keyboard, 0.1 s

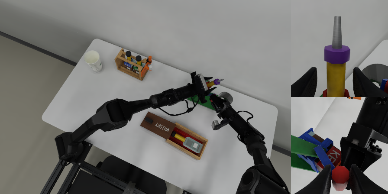R 310 699 246, -49 24 84, -28 -95 10, 22. L 308 686 316, 92 13 37, 33 23 -91, 40. Camera 869, 0 94 34, 100 0 0

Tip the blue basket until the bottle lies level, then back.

R> x1 L> z2
